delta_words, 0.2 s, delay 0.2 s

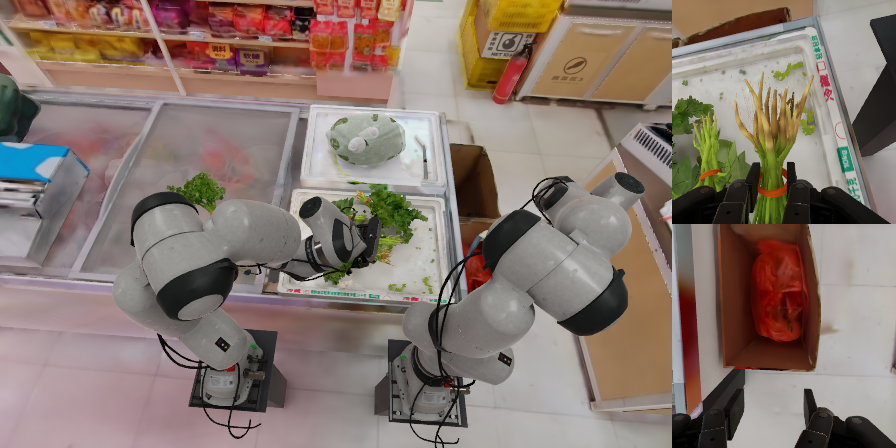R 682 997 492, 0 100 0, 100 0 -7, 54. L 131 1038 487, 53 85 2, -21 15 -97, 26. Camera 1226, 1 86 50, 100 -2 0

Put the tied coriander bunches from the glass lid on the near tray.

R right 0 tipaway 0 close 1 L right 65 down 26 near 11 tipaway 2 ccw 1 tipleft 5 close 1
